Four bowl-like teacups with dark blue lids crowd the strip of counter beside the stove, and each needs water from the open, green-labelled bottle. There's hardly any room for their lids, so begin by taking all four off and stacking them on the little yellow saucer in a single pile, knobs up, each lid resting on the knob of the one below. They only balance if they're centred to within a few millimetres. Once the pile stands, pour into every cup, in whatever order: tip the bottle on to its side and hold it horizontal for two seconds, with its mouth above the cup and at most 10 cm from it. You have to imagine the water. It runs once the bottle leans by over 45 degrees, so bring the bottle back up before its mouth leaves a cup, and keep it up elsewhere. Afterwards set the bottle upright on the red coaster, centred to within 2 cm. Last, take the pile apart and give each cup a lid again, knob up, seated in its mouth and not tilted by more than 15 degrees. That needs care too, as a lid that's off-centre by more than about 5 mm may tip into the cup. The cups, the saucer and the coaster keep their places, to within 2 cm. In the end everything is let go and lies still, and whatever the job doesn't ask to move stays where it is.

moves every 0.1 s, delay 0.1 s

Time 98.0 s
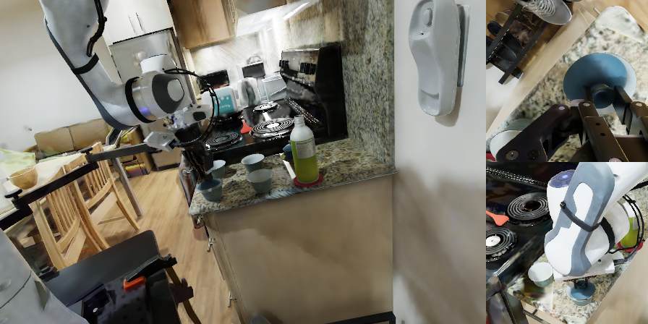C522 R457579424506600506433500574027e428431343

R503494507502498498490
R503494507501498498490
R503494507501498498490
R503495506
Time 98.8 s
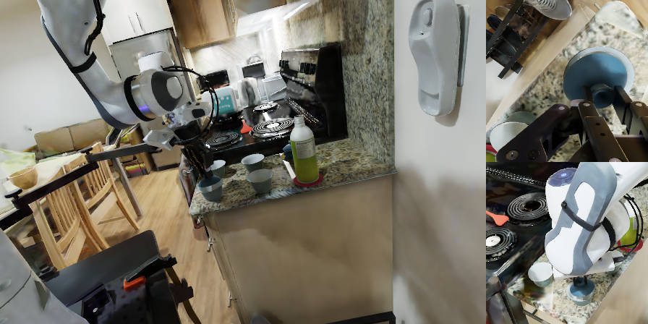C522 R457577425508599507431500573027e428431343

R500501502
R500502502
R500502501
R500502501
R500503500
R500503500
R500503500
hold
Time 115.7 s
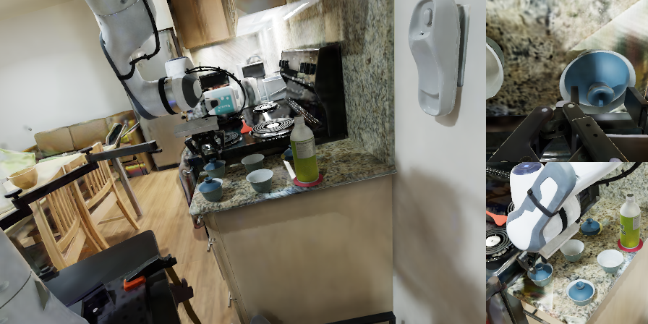C522 R456581464500599515400500503050e441449359

R526474491499510500500
R542473485499516500500
R559479482499523501500
R569486480499528501500
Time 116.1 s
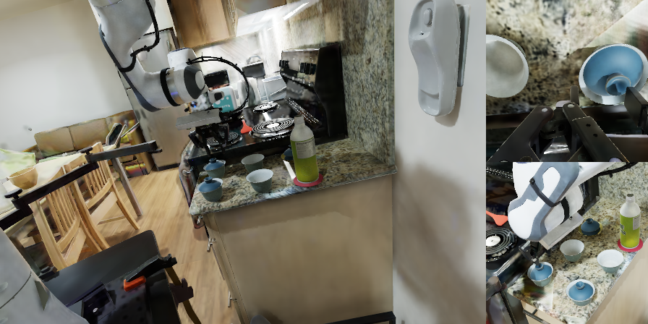C522 R466574462503599514401501516050e442447357

R574494484499531502500
R574500489500532502500
R573506497500532503500
R572511504500533503500
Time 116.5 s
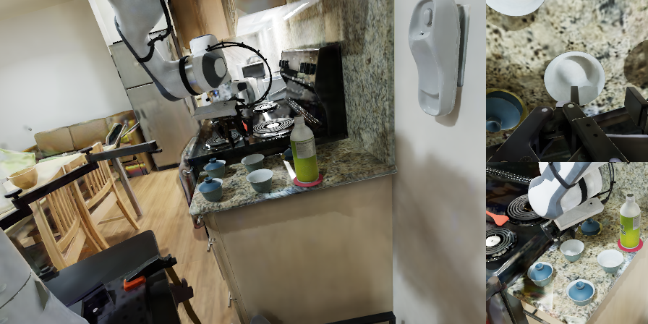C522 R490572456508599511411502546050e445448356

R572517512500533503500
R573521517500533503500
R570525523500533502500
R566527526500532502500
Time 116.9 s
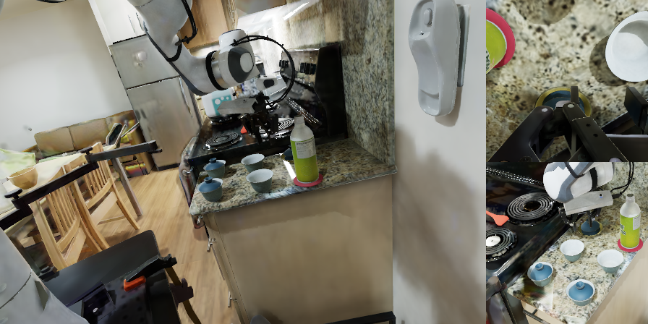C522 R511575456509599507431501573050e451458360

R554528527501529502500
R543527527501526501500
R529525523501519501500
R519521519501514501500
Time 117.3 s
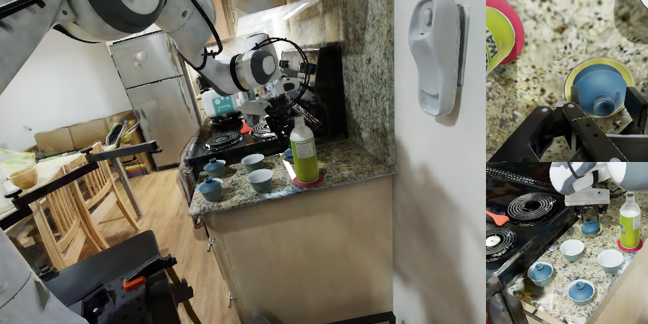C522 R526582460510599503454502589050e455472366

R511515515501508501500
R506510512501504501500
R504505509
R502503507
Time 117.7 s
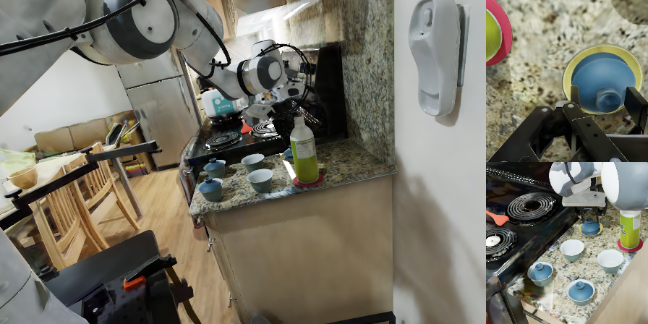C522 R528585463510599503459502591050e456479369

R501502505
R500502504
R499503504
R499503504
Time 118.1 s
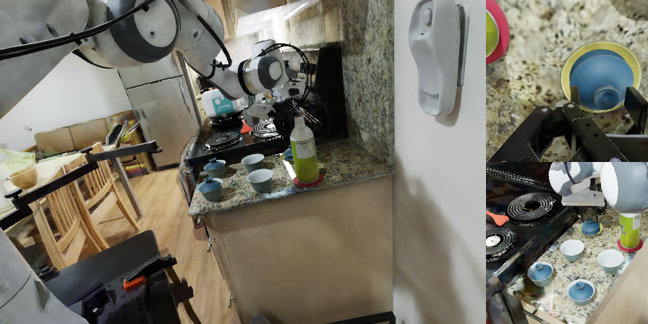C522 R528585464510599503460501592050e456481369

R500502503
hold
hold
hold
